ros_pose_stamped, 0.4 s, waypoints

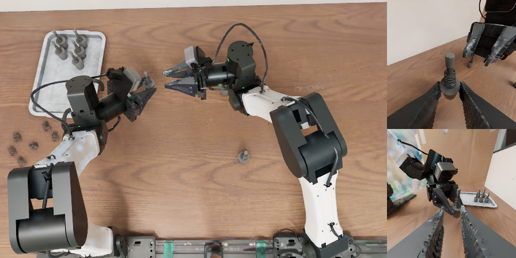R 403 105 178, -9 100 0, 100 9 -1, 31. L 406 165 142, 63 -70 -33, -74 -68 3, 26. Camera 24 24 895, 33 3 -94, -1 -100 -3
right_pose: {position: {x: 0.4032, y: 0.1049, z: 0.1785}, orientation: {x: -0.478, y: -0.521, z: -0.473, w: 0.525}}
right_gripper: {position: 0.0313}
left_pose: {position: {x: 0.4056, y: 0.1652, z: 0.1416}, orientation: {x: 0.750, y: -0.321, z: 0.525, w: 0.242}}
left_gripper: {position: 0.0259}

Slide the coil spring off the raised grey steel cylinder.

right_pose: {position: {x: 0.4064, y: 0.1124, z: 0.1875}, orientation: {x: -0.474, y: -0.522, z: -0.481, w: 0.522}}
right_gripper: {position: 0.0311}
left_pose: {position: {x: 0.4004, y: 0.1609, z: 0.1531}, orientation: {x: 0.731, y: -0.343, z: 0.535, w: 0.247}}
left_gripper: {position: 0.0155}
